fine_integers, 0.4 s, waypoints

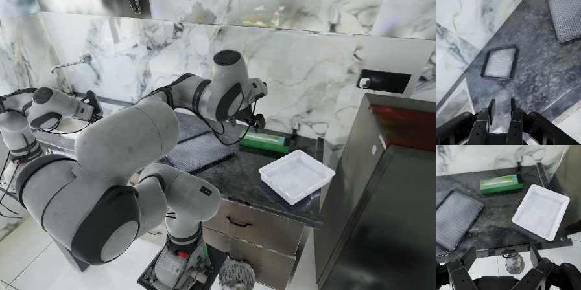R 349 -517 393, 48 1 -88, 0 -100 -1, 89. L 283 238 247, 67 18 -72, -39 -73 -56, 29. Camera -370 -802 896, 70 39 -60, 48 -87 -1
34888,-51694,39281,-30367,3,-7757,8873,28262,23834,24687,-24345,8311,-8667,2927

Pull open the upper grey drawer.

34889,-51694,39282,-30367,3,-7757,8873,21952,11926,13430,-20668,11857,-8719,2966
